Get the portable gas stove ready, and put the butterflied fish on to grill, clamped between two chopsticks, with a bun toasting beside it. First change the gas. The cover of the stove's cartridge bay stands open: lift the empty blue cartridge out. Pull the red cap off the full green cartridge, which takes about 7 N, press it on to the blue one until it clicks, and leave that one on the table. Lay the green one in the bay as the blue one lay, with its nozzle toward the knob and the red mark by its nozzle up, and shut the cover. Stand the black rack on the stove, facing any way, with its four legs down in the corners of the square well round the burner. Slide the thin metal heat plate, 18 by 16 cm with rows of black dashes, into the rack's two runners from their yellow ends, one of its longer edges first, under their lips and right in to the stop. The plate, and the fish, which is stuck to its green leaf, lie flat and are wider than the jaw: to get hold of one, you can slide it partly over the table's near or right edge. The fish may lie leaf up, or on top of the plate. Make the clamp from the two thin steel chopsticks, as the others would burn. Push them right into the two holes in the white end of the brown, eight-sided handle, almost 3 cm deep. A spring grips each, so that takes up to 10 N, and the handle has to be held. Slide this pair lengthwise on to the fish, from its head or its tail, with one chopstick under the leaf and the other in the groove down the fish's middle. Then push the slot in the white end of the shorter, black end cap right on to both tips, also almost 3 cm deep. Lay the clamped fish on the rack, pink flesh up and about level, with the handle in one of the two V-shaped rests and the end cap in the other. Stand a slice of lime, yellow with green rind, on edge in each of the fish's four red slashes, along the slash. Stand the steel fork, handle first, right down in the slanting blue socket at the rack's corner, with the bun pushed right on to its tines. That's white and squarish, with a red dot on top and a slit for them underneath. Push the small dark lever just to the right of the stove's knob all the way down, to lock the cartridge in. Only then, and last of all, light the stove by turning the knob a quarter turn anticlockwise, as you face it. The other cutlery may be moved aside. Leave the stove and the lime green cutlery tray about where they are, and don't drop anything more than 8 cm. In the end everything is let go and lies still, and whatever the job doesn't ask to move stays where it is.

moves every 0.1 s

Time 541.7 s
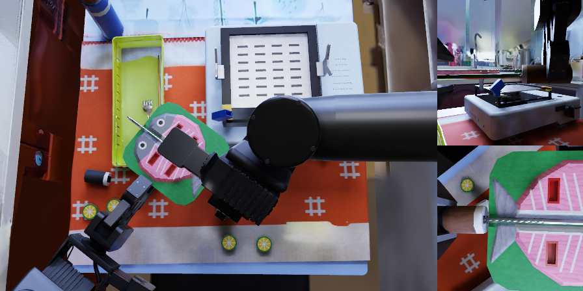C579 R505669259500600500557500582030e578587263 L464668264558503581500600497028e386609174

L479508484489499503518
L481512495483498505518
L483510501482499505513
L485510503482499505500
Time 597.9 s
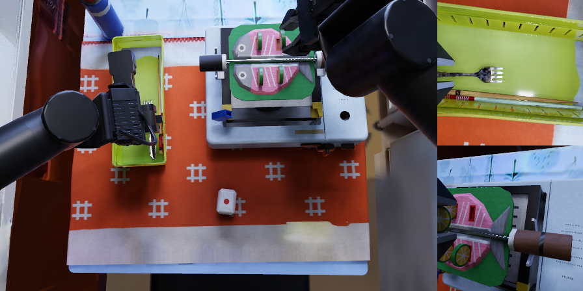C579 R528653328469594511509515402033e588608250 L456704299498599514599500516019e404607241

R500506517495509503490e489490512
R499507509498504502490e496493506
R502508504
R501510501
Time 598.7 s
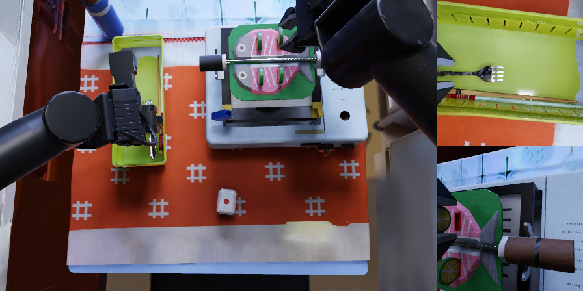C579 R528659332467594510503512401033e585607252 L456704299498599514599500516019e404607241

R500506500
R500506499
R499504499
hold
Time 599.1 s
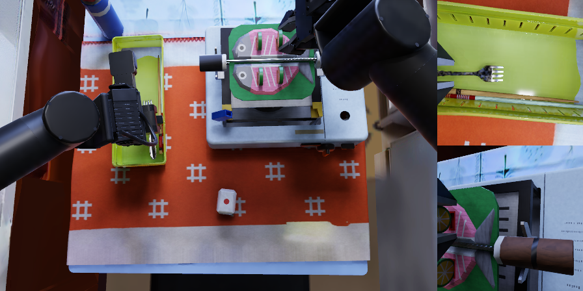C579 R528661332467594510503512401033e584608252 L456704299498599514599500516019e404607241

hold
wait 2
R500500500 L500504499
R500501500 L500508498
R500502500 L500509497
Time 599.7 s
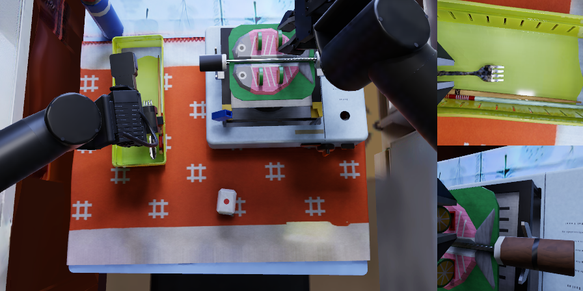C579 R528662332467594510503512401033e584608252 L456706298498599514599500516019e404608241

R501502499 L500508497
R501502499 L500506498
R501503500 L500506498
R501503500 L500507499
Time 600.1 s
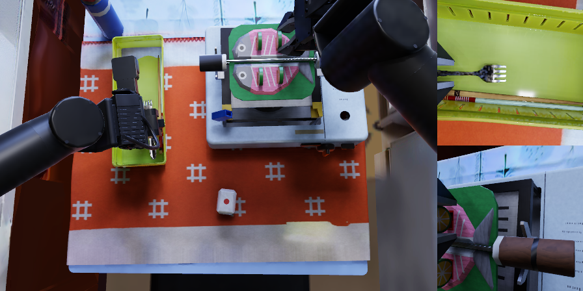C579 R528662331467594510503512401033e584608251 L456708298498599514599500516019e405609241

R501503500 L500506500
R500502500 L499504500
hold
hold
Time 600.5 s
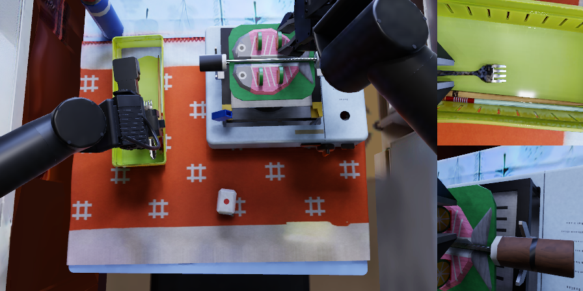C579 R528663331467594510503512401033e584608251 L456709298498599514599500516019e406609241

hold
hold
R500500500500501500514 L500501499500500500481
R500500500500501500510 L500501499500500500481
R500500500500500500509 L500501499499500500488
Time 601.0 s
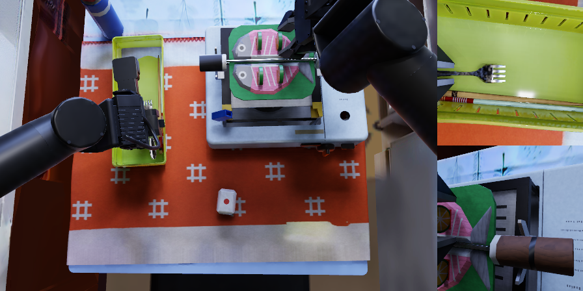C579 R528663331467594510503512401041e584608251 L456709298498599514599500516013e406609241

L500501499499500500488
L500501499500500500488
hold
L500501498
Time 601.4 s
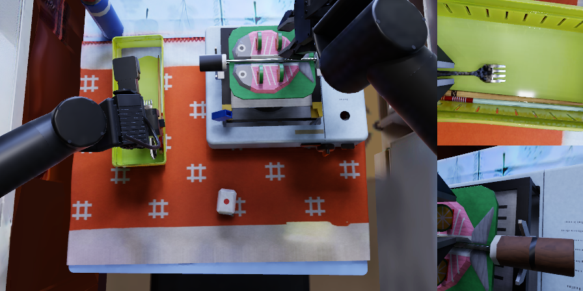C579 R528663331467594510503512401042e584608251 L456709298498599514599500516013e406609241

L499501498
L499501498
L499501498
L499501498
L499501498
L499501498
hold
R502486499 L500489499
R504472498 L500478499
R502468493502494498515 L501469503
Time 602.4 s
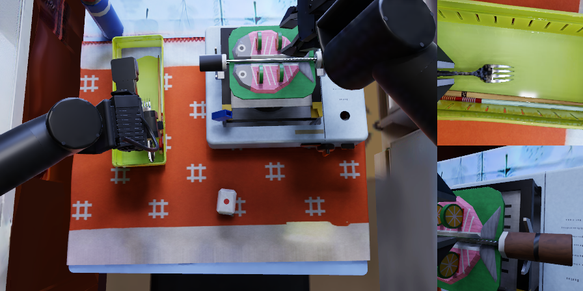C579 R529657330467594509504511401044e586607251 L456705296497599513599500515013e403607240

R499473486503488496515 L501466506
R495485479503484494511 L500467506505501500490
R494493477503483494500 L500467506508502501490
R491499473502482494500 L500472505512503502490
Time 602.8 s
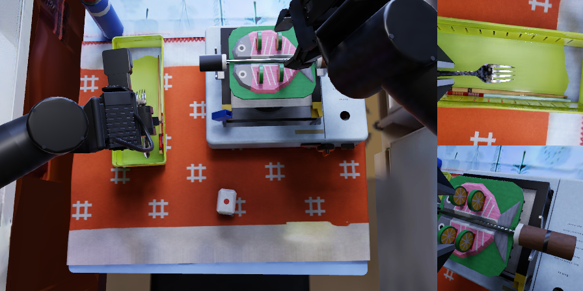C579 R526651321472596506527514405057e591604251 L456693297496598521599501513013e398604238

R491501472502482494500e513489500 L500476506514504502490
R489503469502482495500e514488499 L500482502513504502490
R490503468502483495500 L499485501513504502490e489502484
R493503477501489497500 L500491499508503501490e493504487
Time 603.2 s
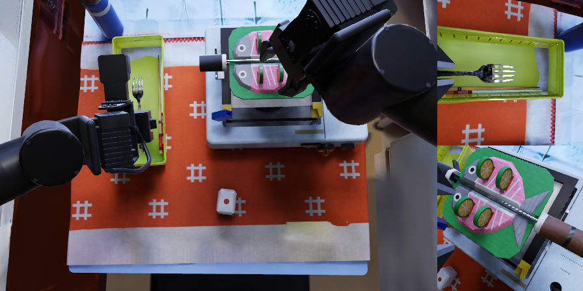C579 R521652310478597502550514414057e595601250 L455687299495592539600502508013e393603233

R492505477501489497500 L500493499507502500490
R491507471501487497500 L500490502510502501490
R490507471500488498500e507492500 L500491501509502501490
R491508471500489498500e507491501 L500492500508502501490
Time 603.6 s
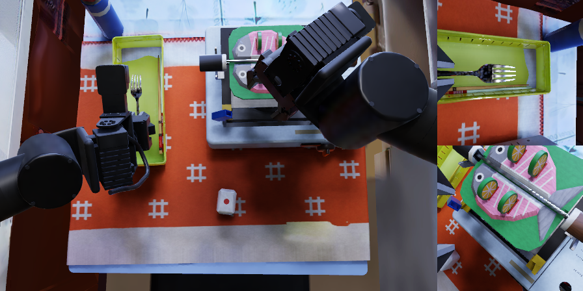C579 R517655299480598500563513424057e597601249 L455684299495586550600503505013e391603229

R491506470502487497500 L500491502509503501490
R488507469501487498500 L501491501509503501490
R489509469501488498500 L500492500509502502490
R489511467501487497500 L500491501509502502490
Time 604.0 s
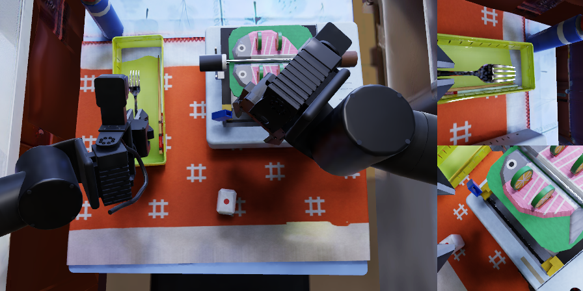C579 R513657288484599500576512437057e598600249 L455681299495579561600506501013e389603226

R488511465500487497500e499493505 L500492501509502501490
R487512466501487498500e497491507 L499491501510503501490
R488511469503486497500 L499491500510503502490
R489511471502487497500 L500492500508502501490
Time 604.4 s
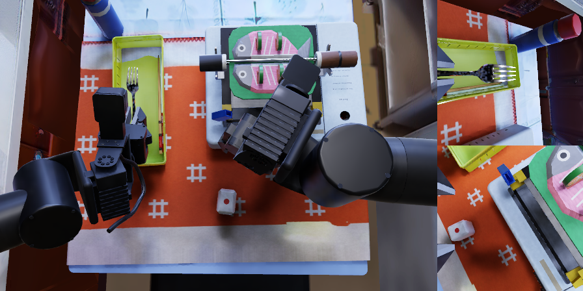C579 R508662275488599499587510452057e596599251 L454677300496569572600508498013e387603223

R489514470502488496500 L500492501509502501490
R490517470504487496500e487495510 L499490502511503502490
R491516472503488497500e487491512 L500493500508503501490
R494518478505488495500 L500492500508503501490
